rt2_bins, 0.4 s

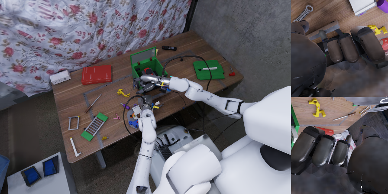R 491 176 223, -2 71 -70, -100 -2 1, 27, tips -63 -143 231, -62 -180 230, -25 -142 141, -5 -144 132, 11 -151 128. L 410 91 88, -3 -26 -97, 99 14 -6, 25, tips -69 146 215, -70 182 219, -35 149 126, -22 154 116, -3 163 109. Camera 30 341 963, 46 -23 -86, -45 -89 0

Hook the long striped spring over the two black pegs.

0 128 128 128 128 128 129 175 128 128 128 128 128 128 128 128 128 128 128 128 128 128 128 130 109 112 129 121 125 180 128 128 128 128 128 128 128 128 128 128 128 128 128 128 128
